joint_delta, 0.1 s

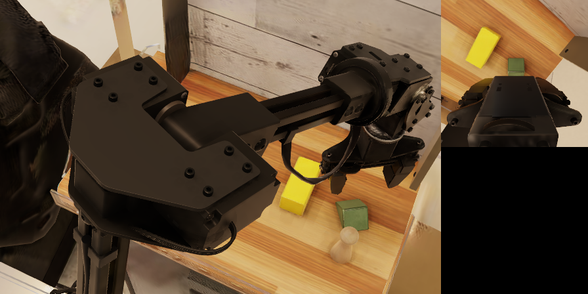R joints -23 17 14 2 59 -58, 307 -138 88, 1 0 -100, 55 -84 1, 50. Camera -26 -126 626, 48 22 -85, 42 -91 0

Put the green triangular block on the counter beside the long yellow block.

R491502497502504505501
